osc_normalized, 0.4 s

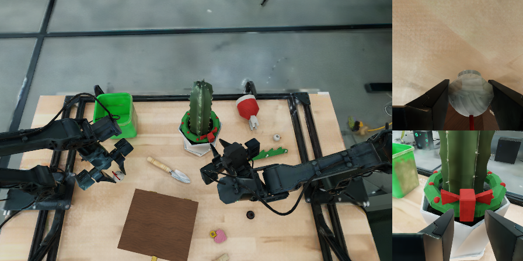R 98 -87 175, 82 46 -34, 48 -88 -1, 28. L 31 233 75, -37 -36 -86, 69 -72 0, 34. Camera -149 -7 843, 40 -2 -91, -3 -100 1

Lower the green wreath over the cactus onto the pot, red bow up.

[-0.048, -0.094, 0.065, -0.076, -0.029, 0.133, 0.17, 0.056, 0.010, -0.133, -0.002, 0.005, 0.345, 0.47]
